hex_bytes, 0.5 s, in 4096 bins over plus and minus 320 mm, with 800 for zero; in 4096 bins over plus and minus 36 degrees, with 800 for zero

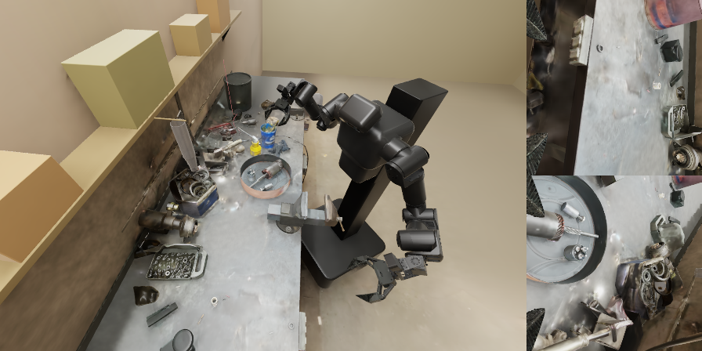R 43 780 1120, -54 60 -60, -75 -1 66, 95. L 327 917 274, -82 58 -5, -5 2 100, 95. Camera 1060, 0 74 68, 100 0 0

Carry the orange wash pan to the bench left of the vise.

8008008008008008000009E099B97555C9AB953000
